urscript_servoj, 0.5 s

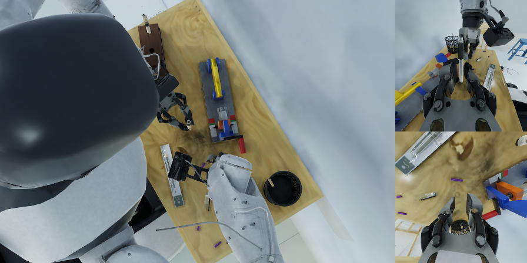R joints -16 -40 -21 -116 -75 -42 37, 251 -124 55, -1 23 -97, 73 67 15, 25. L joints 39 -52 28 -84 48 6 52, 246 3 115, 26 -97 -1, -97 -26 0, 10. Camera 155 -197 1359, 8 14 -99, 86 -51 0
servoj([-0.2779, -0.6971, -0.3667, -2.0186, -1.3018, -0.7262, 0.6406]) # right
rq_move(201) # right
servoj([0.6803, -0.9032, 0.4819, -1.4706, 0.8296, 0.0961, 0.9090]) # left
rq_move(233) # left

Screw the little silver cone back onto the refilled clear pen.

servoj([-0.1744, -0.9109, -0.5222, -1.9173, -1.2108, -0.8125, 0.7858]) # right
rq_move(200) # right
rq_move(255) # left
